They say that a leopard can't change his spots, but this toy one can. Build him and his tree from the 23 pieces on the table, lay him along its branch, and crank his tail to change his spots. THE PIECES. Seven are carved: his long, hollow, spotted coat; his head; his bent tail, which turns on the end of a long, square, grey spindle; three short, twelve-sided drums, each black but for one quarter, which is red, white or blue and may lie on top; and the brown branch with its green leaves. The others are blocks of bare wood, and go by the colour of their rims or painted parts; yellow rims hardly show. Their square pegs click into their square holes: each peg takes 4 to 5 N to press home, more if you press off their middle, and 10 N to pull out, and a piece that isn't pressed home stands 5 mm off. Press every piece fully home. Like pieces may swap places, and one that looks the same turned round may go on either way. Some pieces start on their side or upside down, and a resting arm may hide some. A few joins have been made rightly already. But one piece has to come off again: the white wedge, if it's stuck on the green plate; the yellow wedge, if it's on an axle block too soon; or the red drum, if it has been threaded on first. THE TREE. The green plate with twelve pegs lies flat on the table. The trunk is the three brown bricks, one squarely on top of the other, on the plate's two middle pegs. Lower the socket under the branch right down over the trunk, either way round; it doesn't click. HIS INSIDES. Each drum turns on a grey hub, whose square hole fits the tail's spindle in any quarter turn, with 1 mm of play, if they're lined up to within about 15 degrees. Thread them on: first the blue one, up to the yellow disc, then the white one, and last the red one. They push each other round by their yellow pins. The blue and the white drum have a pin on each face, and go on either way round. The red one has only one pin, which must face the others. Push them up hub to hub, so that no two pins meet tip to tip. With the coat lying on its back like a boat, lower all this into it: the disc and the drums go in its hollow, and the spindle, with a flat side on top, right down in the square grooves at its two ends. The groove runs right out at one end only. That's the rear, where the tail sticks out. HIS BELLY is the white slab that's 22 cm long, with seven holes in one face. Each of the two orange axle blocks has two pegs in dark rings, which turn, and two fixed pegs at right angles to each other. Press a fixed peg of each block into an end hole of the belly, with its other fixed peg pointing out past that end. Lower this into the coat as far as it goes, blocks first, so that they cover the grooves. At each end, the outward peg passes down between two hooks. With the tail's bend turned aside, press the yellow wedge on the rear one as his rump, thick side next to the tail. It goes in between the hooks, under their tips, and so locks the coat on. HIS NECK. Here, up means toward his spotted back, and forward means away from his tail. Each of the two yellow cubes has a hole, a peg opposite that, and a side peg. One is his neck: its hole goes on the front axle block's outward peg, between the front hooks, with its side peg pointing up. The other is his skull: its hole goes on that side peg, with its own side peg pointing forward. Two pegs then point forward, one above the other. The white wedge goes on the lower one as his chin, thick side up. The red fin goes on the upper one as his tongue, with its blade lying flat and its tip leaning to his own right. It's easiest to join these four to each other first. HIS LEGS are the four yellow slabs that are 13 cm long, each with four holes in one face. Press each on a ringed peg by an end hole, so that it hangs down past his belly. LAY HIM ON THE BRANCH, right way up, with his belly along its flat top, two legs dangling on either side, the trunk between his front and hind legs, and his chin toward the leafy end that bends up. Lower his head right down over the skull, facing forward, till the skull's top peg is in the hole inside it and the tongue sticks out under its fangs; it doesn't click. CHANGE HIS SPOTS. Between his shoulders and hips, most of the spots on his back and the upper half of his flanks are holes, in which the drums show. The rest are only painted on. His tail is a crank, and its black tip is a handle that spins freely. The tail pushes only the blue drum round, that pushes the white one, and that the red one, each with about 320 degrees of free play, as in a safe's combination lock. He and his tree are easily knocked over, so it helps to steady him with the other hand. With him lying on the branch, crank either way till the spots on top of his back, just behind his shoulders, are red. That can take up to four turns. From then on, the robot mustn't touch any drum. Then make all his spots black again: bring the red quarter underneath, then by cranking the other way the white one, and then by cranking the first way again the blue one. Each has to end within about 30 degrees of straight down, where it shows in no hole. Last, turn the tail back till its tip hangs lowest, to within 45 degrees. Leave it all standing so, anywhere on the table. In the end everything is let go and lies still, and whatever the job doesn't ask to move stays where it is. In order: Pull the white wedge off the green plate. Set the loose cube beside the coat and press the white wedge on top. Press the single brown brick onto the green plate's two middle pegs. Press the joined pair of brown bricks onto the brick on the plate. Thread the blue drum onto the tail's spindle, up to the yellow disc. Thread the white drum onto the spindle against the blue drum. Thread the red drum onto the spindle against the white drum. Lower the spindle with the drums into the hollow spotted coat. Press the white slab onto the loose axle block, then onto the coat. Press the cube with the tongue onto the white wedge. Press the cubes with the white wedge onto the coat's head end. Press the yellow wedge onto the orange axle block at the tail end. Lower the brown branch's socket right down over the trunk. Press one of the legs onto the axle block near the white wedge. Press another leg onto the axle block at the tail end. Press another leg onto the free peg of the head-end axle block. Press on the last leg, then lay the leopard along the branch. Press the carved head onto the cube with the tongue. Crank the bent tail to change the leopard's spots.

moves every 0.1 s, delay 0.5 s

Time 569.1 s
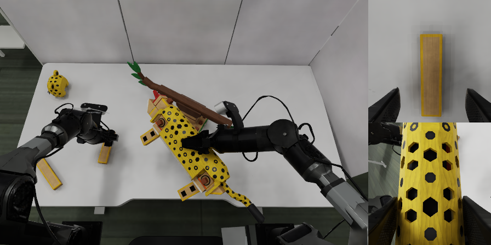C564 R504648307414550513551579535063 L432700328502600509599499489065

R500499504 L495506492496501502500
R500499504 L495506492496500501500
R501498504 L495506492496500501500
R501499504 L495506492496501501500
